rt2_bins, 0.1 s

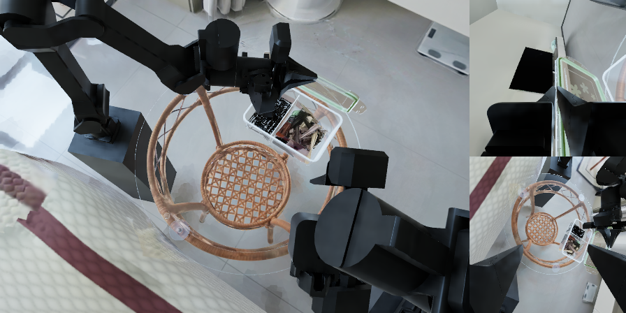R -6 -96 303, 18 48 -86, 84 38 39, 85. L 259 12 197, 48 -87 -8, -24 -4 -97, 1. Camera -114 -41 721, 29 17 -94, 51 -86 0

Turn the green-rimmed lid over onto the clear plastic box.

0 131 128 127 127 131 123 0 126 129 127 128 128 128 255
